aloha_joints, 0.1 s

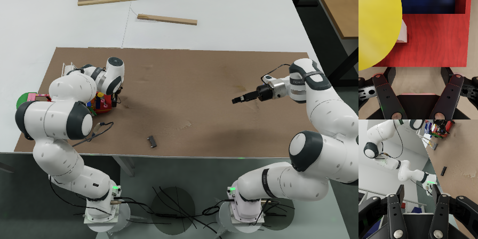R joints 17 -14 -39 -137 54 75 -65, 350 -281 279, -23 96 -18, 43 -7 -90, 52. L joints -19 6 10 -132 19 132 -120, 501 373 20, -4 27 -96, 99 15 0, 74. Camera -189 -7 1126, 46 -1 -89, 0 -100 2
[-0.340, 0.110, 0.167, -2.302, 0.331, 2.308, -2.097, 0.84, 0.290, -0.249, -0.688, -2.393, 0.948, 1.300, -1.139, 0.59]

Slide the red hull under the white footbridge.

[-0.309, 0.075, 0.192, -2.343, 0.337, 2.335, -2.032, 0.84, 0.290, -0.249, -0.688, -2.393, 0.948, 1.300, -1.139, 0.59]
